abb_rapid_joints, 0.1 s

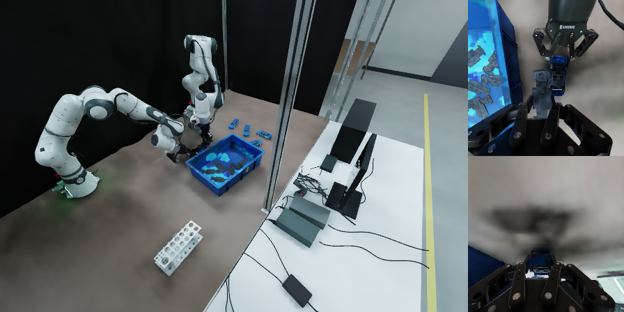R joints 61 42 4 -102 134 169 33, 320 103 23, 15 68 -71, -97 23 2, 49. L joints -1 15 -41 -133 18 144 47, 387 179 111, 0 1 -100, -98 21 0, 44. Camera 1220 -664 1020, -43 61 -67, 82 58 0
T_ROB_R: MoveAbsJ [60.9,42.4,4.1,-102.5,134.2,169.3,32.9], vmax, fine, tool0;
T_ROB_R: g_MoveTo 49.3;
T_ROB_L: MoveAbsJ [-0.6,15.4,-41.0,-133.2,17.9,143.7,47.0], vmax, fine, tool0;
T_ROB_L: g_MoveTo 44.0;

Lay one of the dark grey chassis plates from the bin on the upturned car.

T_ROB_R: g_MoveTo 9.1;
T_ROB_L: MoveAbsJ [-0.5,15.1,-41.1,-133.7,17.7,143.7,47.1], vmax, fine, tool0;
T_ROB_L: g_MoveTo 4.4;
